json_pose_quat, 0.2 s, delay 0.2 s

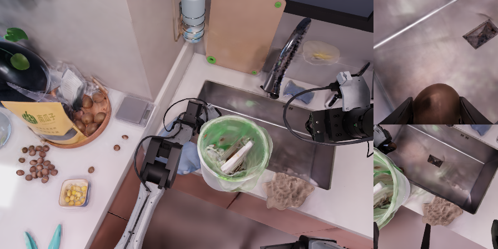R 283 -295 315, 45 -1 -89, 2 -100 2, 98. L 545 -80 -164, 33 -59 -74, -88 -48 0, 39. Camera 54 56 842, 45 -3 -89, -10 -99 -2
{"right": {"position": [0.283, -0.295, 0.315], "rotation": [0.009, 0.972, 0.012, 0.234], "gripper": 0.098}, "left": {"position": [0.545, -0.080, -0.164], "rotation": [0.183, 0.802, -0.475, 0.311], "gripper": 0.039}}

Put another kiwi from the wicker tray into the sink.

{"left": {"position": [0.551, -0.082, -0.153], "rotation": [0.183, 0.798, -0.475, 0.323], "gripper": 0.037}}
